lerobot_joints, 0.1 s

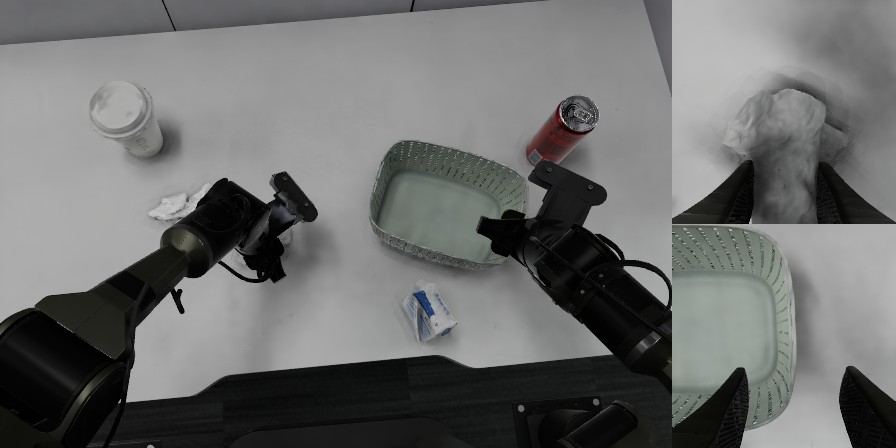R joints 26 73 -44 -25 53 63, 256 -263 150, 37 -18 -91, -42 -91 1, 47. L joints -36 113 -69 5 45 27, 307 92 28, 8 0 -100, -89 -45 -7, 32. Camera 99 -2 859, 26 -2 -96, -9 -100 0
{"right_j1.pos": 25.6, "right_j2.pos": 73.1, "right_j3.pos": -44.0, "right_j4.pos": -24.7, "right_j5.pos": 52.9, "right_j6.pos": 62.8, "right_grip.pos": 47, "left_j1.pos": -35.6, "left_j2.pos": 113.5, "left_j3.pos": -68.8, "left_j4.pos": 4.6, "left_j5.pos": 44.8, "left_j6.pos": 26.5, "left_grip.pos": 32}

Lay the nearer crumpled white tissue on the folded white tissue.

{"right_j1.pos": 25.6, "right_j2.pos": 73.1, "right_j3.pos": -44.0, "right_j4.pos": -24.7, "right_j5.pos": 52.9, "right_j6.pos": 62.8, "right_grip.pos": 46, "left_j1.pos": -35.7, "left_j2.pos": 113.3, "left_j3.pos": -68.7, "left_j4.pos": 5.0, "left_j5.pos": 44.5, "left_j6.pos": 26.2, "left_grip.pos": 52}
